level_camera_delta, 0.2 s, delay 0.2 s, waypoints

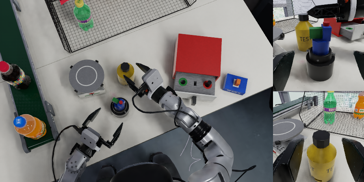R -13 820 310, -72 10 69, 69 2 72, 53. L -84 855 167, 56 2 83, 83 0 -56, 81. Camera 941, 0 96 29, 100 0 0

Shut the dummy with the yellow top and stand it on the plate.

R474520524500499498501 L500500500500499501501
